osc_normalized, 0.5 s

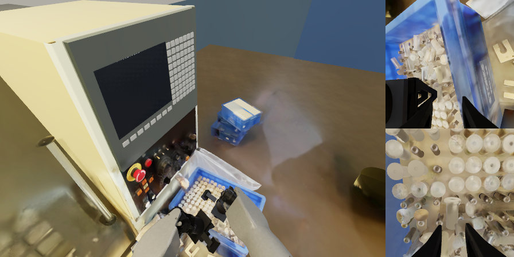R 578 -34 154, 16 22 -96, 82 -57 1, 25. L 479 9 228, 18 -55 -81, -58 61 -54, 32. Base. Camera 155 61 1049, 76 1 -65, -1 -100 -3

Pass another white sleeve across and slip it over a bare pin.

[-0.021, 0.013, -0.068, -0.007, 0.008, -0.001, 0.46, 0.000, 0.000, 0.000, 0.000, 0.000, 0.000, 0.28, 0.000, 0.000, 0.000]
